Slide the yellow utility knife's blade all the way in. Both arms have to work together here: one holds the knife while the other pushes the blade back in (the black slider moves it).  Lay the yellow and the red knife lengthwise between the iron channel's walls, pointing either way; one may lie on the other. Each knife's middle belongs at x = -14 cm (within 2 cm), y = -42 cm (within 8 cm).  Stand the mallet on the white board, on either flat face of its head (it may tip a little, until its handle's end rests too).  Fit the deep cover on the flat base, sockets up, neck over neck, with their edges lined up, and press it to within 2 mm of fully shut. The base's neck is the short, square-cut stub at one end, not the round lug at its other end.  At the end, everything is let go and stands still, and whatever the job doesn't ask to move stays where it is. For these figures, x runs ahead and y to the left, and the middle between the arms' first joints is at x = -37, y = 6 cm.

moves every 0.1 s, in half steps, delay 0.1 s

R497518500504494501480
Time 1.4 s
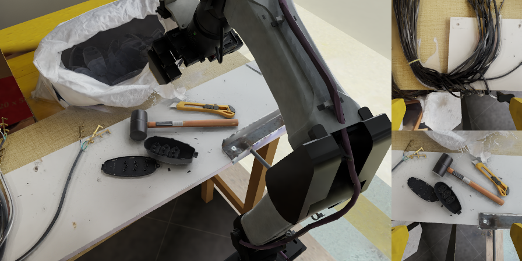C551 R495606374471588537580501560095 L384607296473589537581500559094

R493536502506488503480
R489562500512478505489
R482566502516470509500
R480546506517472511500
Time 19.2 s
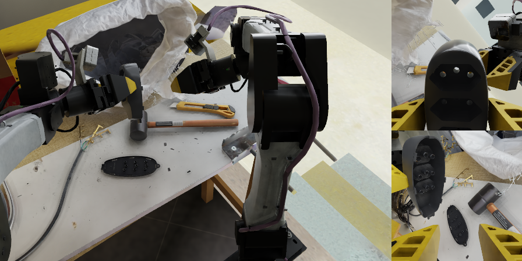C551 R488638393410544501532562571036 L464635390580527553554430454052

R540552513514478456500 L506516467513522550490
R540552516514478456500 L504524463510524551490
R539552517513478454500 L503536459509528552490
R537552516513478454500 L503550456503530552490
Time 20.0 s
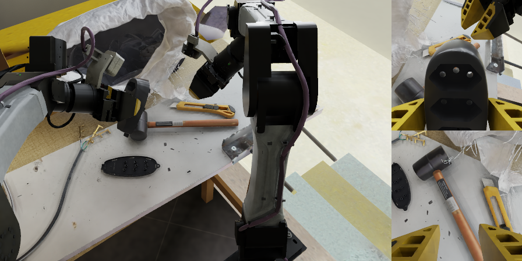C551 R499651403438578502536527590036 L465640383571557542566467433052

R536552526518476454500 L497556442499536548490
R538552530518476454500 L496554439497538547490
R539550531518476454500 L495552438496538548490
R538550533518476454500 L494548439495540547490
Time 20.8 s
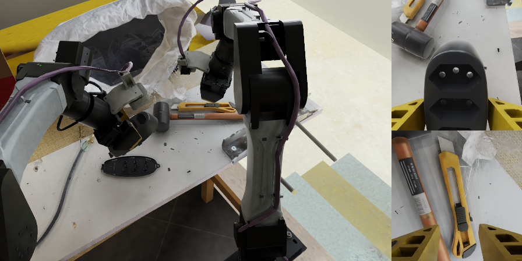C551 R508662414475596514518490598036 L465651372550583524547497412052

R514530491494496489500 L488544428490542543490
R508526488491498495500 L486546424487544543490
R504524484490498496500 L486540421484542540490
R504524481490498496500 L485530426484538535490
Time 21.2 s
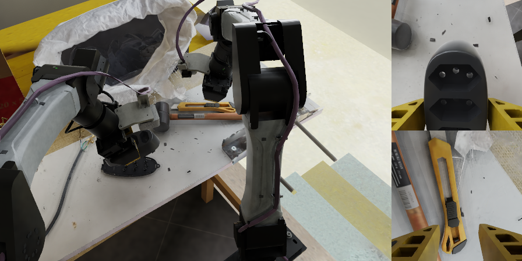C551 R510663415480597517515486598036 L465657366536592516529505404052

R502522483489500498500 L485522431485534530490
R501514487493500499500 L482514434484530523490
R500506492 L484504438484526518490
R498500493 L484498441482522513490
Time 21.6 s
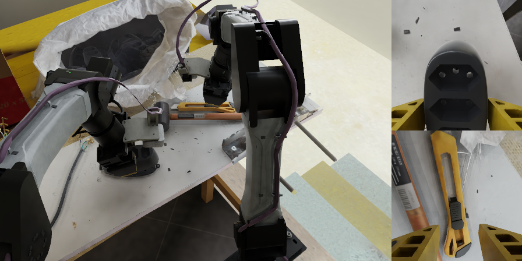C551 R510666414481597514514488598036 L464661362526596510513507401052

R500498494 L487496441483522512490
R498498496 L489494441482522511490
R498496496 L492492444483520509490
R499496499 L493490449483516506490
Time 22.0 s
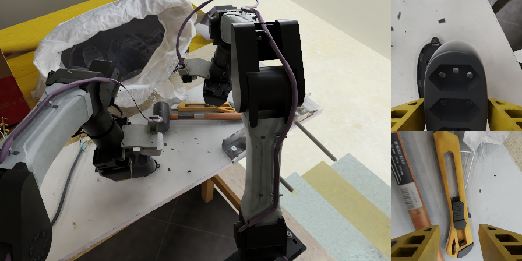C551 R510666413481597513514489598036 L463662359522597505504504400052

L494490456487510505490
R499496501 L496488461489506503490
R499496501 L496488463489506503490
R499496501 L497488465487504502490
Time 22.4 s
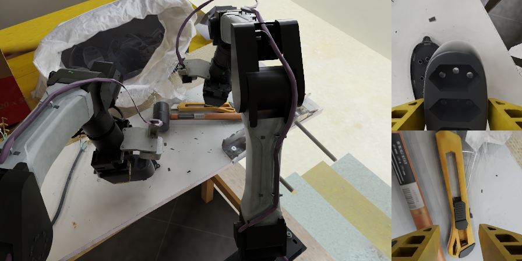C551 R510666413481597513514490598036 L462662357521598503501503400052

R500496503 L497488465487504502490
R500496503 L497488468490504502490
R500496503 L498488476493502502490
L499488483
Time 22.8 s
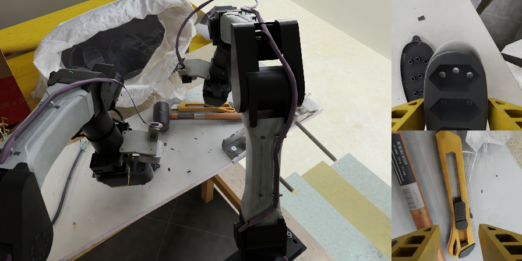C551 R510666413481597513514490598036 L462662354520598499499499400052

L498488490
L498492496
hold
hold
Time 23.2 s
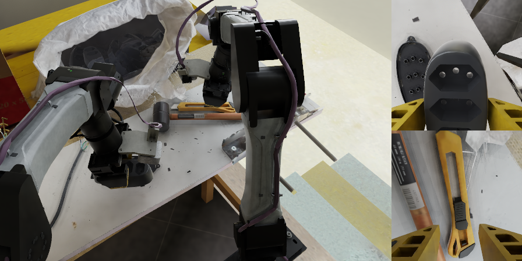C551 R510666413481597513514490598036 L462660353519598498499498400052

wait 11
L501508517504500498490
L500512530507498498490
L500520552511496500490
L501528569513494498490
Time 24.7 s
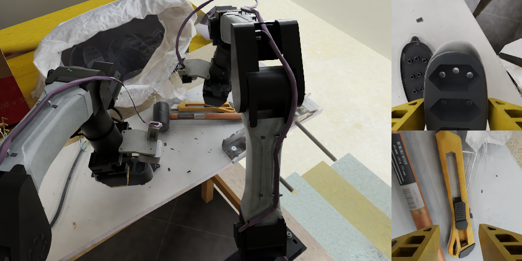C551 R510666413481597513514490598036 L462660354520598500499500400052

L499530562510494498490
L496544554506494500490
L493546546503492500490
L493544548503492500490
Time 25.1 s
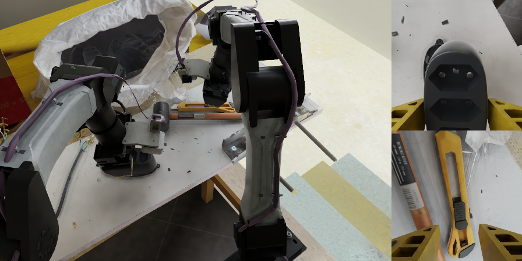C551 R510666413481597513514490598036 L463662362520598506499507400052

L491546539500492500490
L492546526496494502490
L493546516493494502490
L493538513494496500490
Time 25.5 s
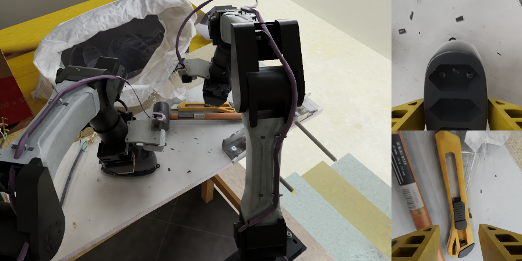C551 R510666413481597513514490598036 L463665366520598508501508400052

L493536507494496500490
L493538507494496500490
L493536507494496500490
L493542507493496502490
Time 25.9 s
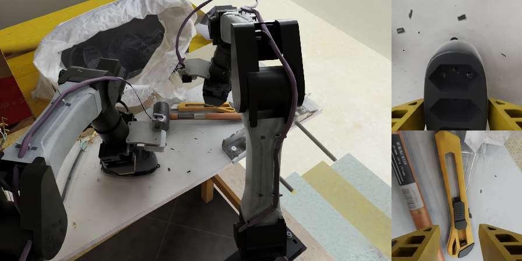C551 R510666413481597513514490598036 L463667367520598508501508400052

L493546504490496502490
L492542506492496500490
L495536506494496500490
L493528504494496500490
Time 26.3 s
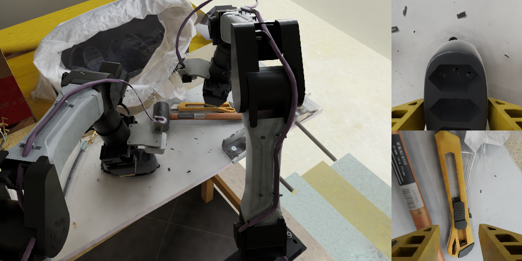C551 R510666413481597513514489598036 L463669367520598506501506400052

L493528504494496500490
L493528504494496500490
L493528504494496500490
L494524503494496500490
L496514502
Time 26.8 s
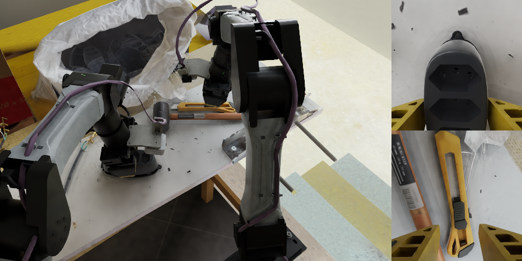C551 R510666413481597513514489598036 L463671367520598505502505400052

L497510500
L497510497
L500510497
L499508499
L499508499
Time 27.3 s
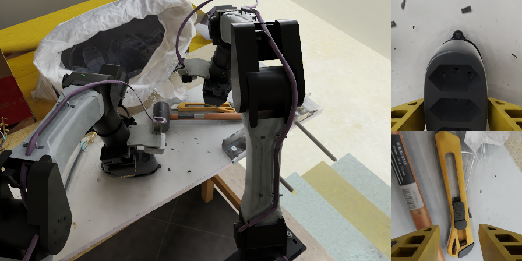C551 R510666413481597513514489598036 L463672368520598505503504400052

L499506499
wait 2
L497514494497500503490
L494528489492500506490
L491542483488500508490
L488554478483500509490
L486560474482500511490
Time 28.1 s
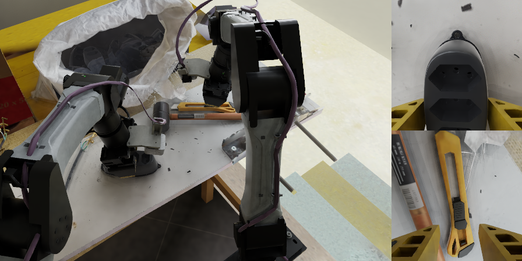C551 R510666413481597513514489598036 L462673368520598504503503400052

L485566469479500511490
L486566471481500509490
L486566471481500509490
L486566471481500509490
L486566471481500509490
L491546481486500506490
L495524490493500504490
L497512494496500502490
L499502499500500500490
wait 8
L499504499499500501519
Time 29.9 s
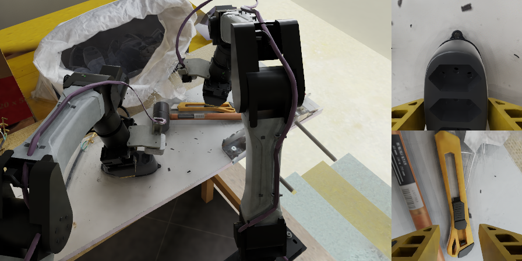C551 R510666413481597513514489598036 L462673368520598504503503400052

L499504499499500501519
L499504499500500500517
L500496500
L501488501
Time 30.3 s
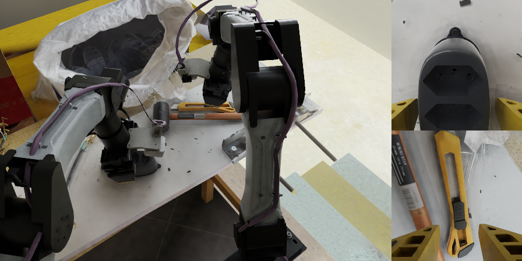C551 R510666413481597513514489598036 L462675367519598502503502400069

L503486503
L503484503
L503484503
L503484503
L501486501
L501486501
L501486501
L503486503
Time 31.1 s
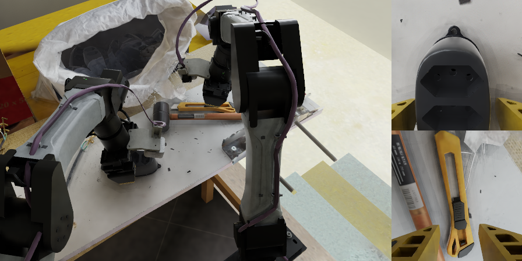C551 R510666413481597513514489598036 L462675367519598502503502400069

L501488501
L501494501
hold
hold
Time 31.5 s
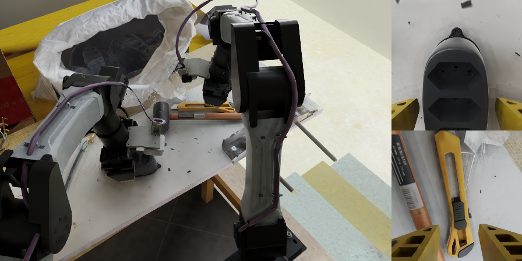C551 R510666413481597513514489598036 L462673367520598504503503400069

hold
R521476498501512501500 L503476500506502500500
R541452497503524503500 L501448499511502500500
R556428495503536503500 L504420507521492495500
R569418493503542503500 L509400517531484490500
R568422489502544504500 L514416529533472485500
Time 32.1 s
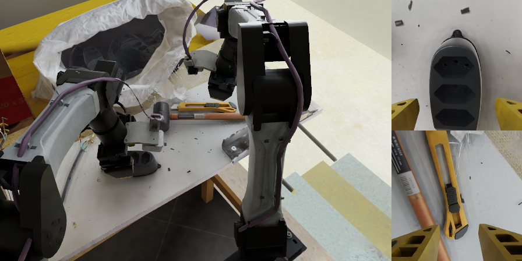C551 R515659414482596519524486596036 L462666367520597509505509400069

R563434482497544503500 L518442536531466482500
R545462481494534503500 L517476535521470484500
R526484484493522502500 L521490539519468480493
R511502485492512500500 L523490543522464477493
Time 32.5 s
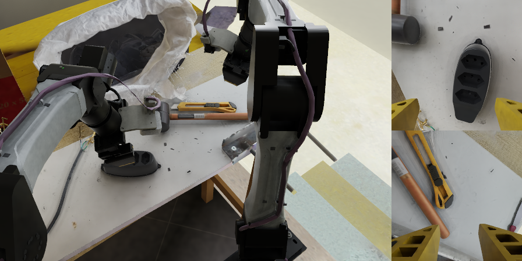C551 R524647414483595526541483590036 L462656370523594526520521404068

R505508488493508499500 L527480547527458474495
R507506493494506497500 L532466554533456473500
R507506493494504497500 L533462561537456472500
R507506493494504497500 L529466563537454472500
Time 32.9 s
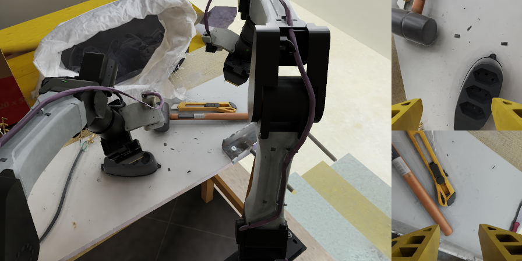C551 R524647413483596524543485589036 L465656373525589538539526412062

R507506496 L525474564536452473500
R507504498 L521476566536450473500
R506504500 L521476566539450473500
R504504501 L519474564539448473500
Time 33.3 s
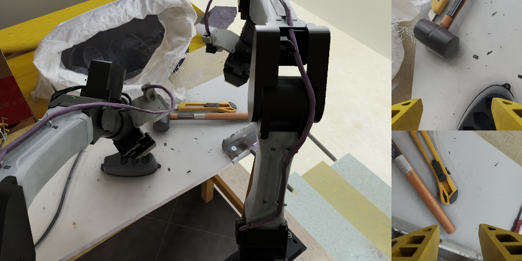C551 R524647412484596523544486589036 L468656378525581554560531426062

R503504503 L518472566542448473500
R501506501 L516470567542448473500
R501506501 L515472566542448473500
R500508500 L514478565542448473500
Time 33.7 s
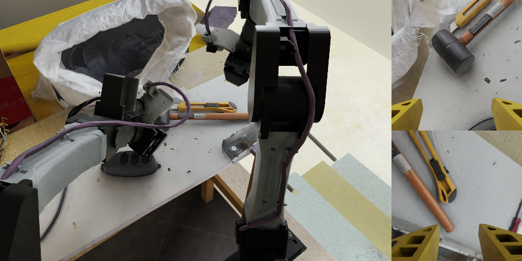C551 R525647412485596523544486588036 L471656383519571568578532446062

R500508500 L513490562540448472500
R500508500 L511506559537446472500
R500506500 L508524554532448475500
R500504500 L503534547526454478500
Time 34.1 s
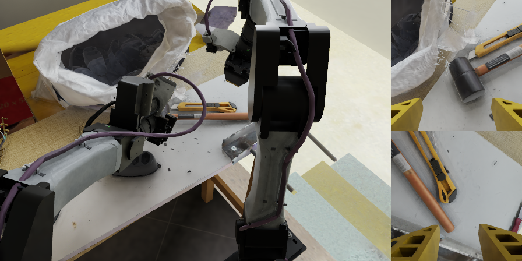C551 R525647412485596523544486589036 L475652390510556583591529470062

L500532541523460481500
L497520533519470485500
L497514530519472488500
L501512531519474488500
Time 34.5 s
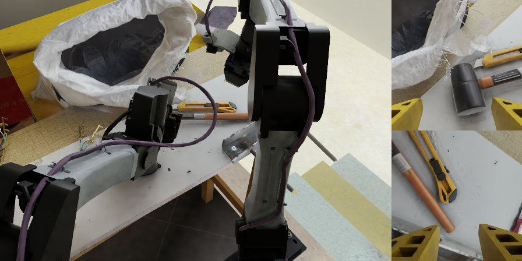C551 R525647412485596522544486589036 L475656393500549587596524487062

L505516532519472488500
L508520532519472488500
L505514530518476489500
L501508525515482492500
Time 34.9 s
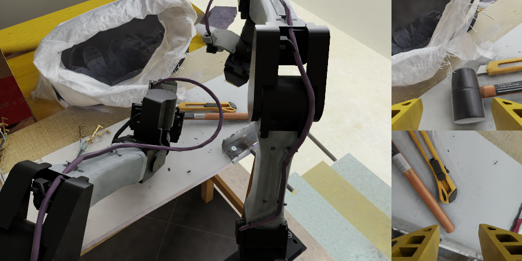C551 R525647412485596522544486589036 L476657395493545589598520498062

L498502523511488494500
L498502520510490495500
L499506518508492497500
L501510517507494498500
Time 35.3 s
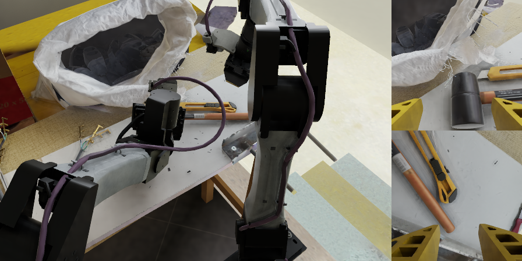C551 R525647412485596522544486589036 L476657396490542590598518502062

L500512514507496498500
L502508507
hold
L501496501
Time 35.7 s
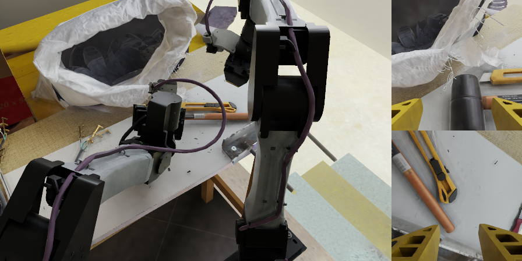C551 R525647412485596522544486589036 L476658398488540591598517505062

hold
hold
L501502499
L501504499
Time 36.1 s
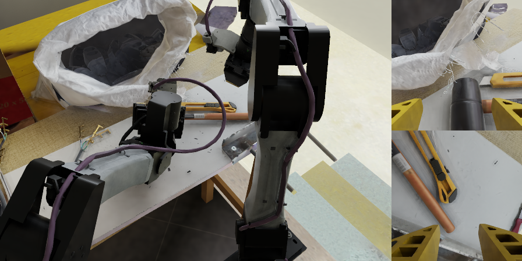C551 R525647412485596522544486589036 L476658398488539591598517506062

L501504499
L501504499
hold
hold
L500504497
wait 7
L501524501494500503500
L503542503492502503500
L503542503492502503500
L504544504492502503500
L503534506494502503500
L504526507496500502500
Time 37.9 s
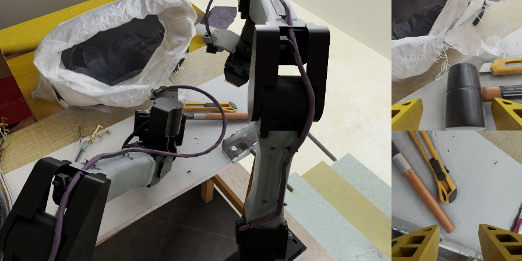C551 R525647412485596522544486589036 L476665397488543589598519504062

L503514508
L503510508
L503506508500500500500
L505510510
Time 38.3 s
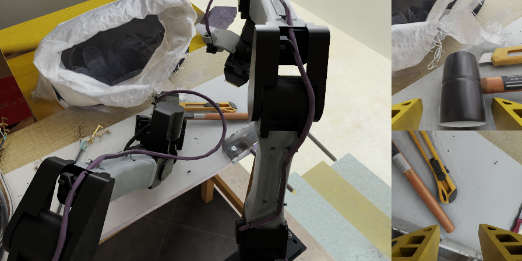C551 R525647412485596522544486589036 L476669397487546588598520504062

L505512510
L505514510500500500500
L505510510
L505500510
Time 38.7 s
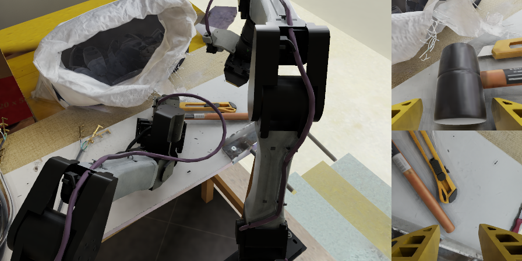C551 R525647412485596522544486589036 L476672397487547587598521503062

L505494510
L505490510
L505490510
L505490510
L505490510
L503492508
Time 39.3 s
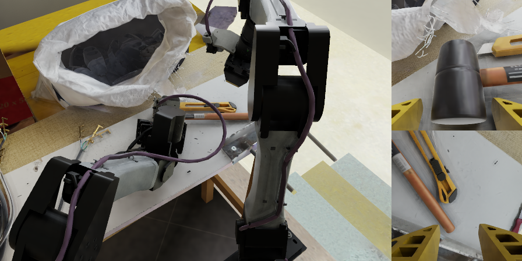C551 R525647412485596522544486589036 L476673397487547587598521503062

L503496506
L502498504
hold
hold
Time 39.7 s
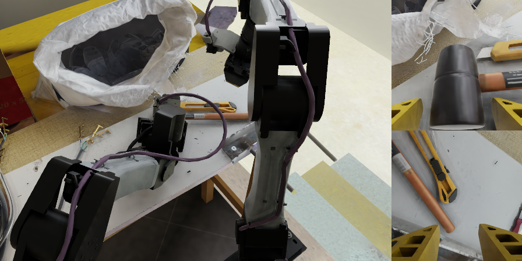C551 R525647412485596522544486589036 L477672398487546588598521503062

hold
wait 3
L500500500499500501460
L500500500499500501460
L499500499499500501460
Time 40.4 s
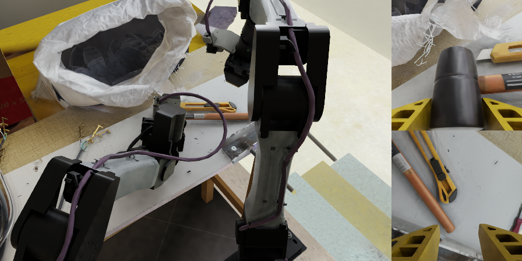C551 R525647412485596522544486589036 L477672398487546588598520503042

L499500499499500501460
L499500499499500501460
L499500499499500501460
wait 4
L499474499504500498490
L499446499508500497490
L496402493514504494490
L492360488521508492490
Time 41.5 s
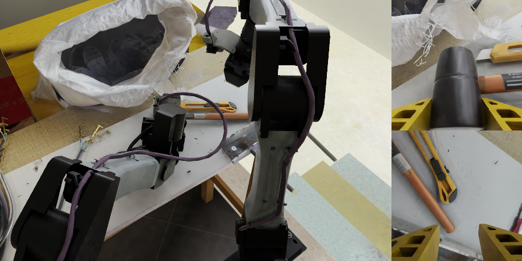C551 R525647412485596522544486589036 L477672398487546588598520503041

L481338468518522495490
L488344481522520494490
L485340475521534492490
L492356468517546494490
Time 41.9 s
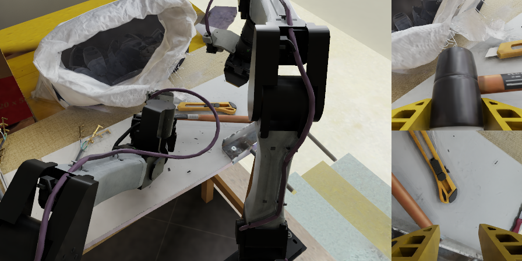C551 R525647412485596522544486589036 L472663393490548587597523498042

L481374450510554498490
L474380451507554501490
L469384454506554505490
L474392454503554508490
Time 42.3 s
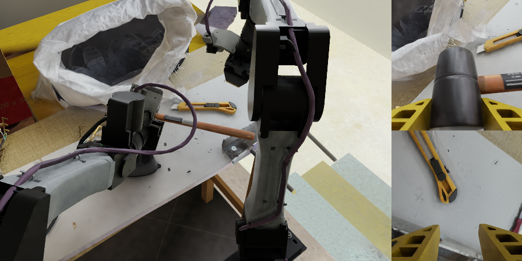C551 R525647412485596522544486589036 L468654385510553584594523474041

L481400450499556510490
L487412450496554513490
L488414454495554514490
L489410465496552516490
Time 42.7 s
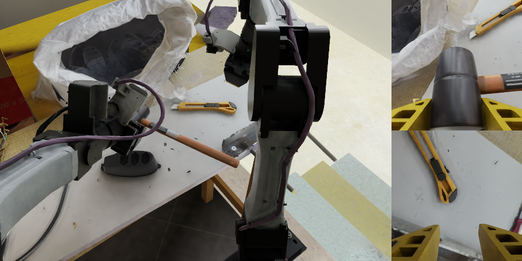C551 R525647412485596522544486589036 L462649378523563574584526451041

L489404468499550516490
L489406471501548517490
L488420469498546520490
L486434471495544523490
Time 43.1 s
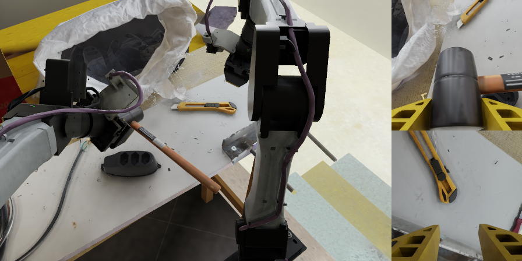C551 R525647412485596522544486589036 L458642375530572562568529433041

L486450474491542524490
L485472478485542527490
L481490477483540530490
L478498477481538535490
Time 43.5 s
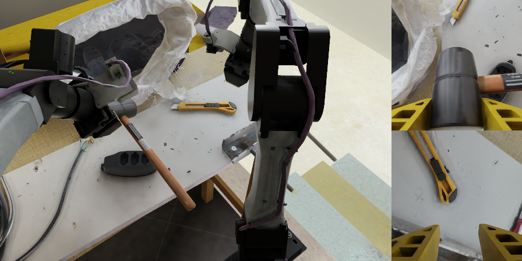C551 R525647412485596522544486589036 L456635373530580553549535420041

L472496477481536537490
L471492484484532540490
L471494487487532543490
L473498485489530544490
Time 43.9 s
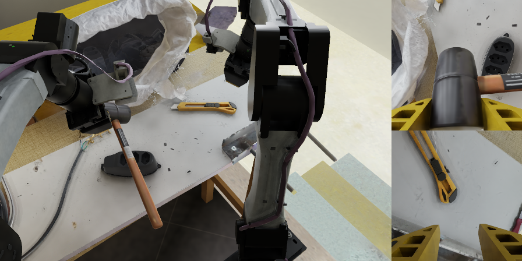C551 R525647412485596522544486589036 L452635373521589542528535411041

L471502487487528546490
L476502491489528547490
L476500494490526548490
L473502494493524551490
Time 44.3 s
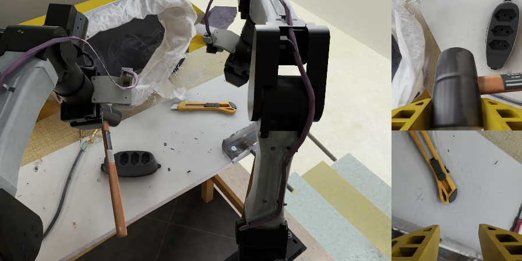C551 R525647412485596522544486589036 L448636375505593536507536407041

L472500495496522551490
L469502501498520552490
L469498510502520554490
L468500517505518554490
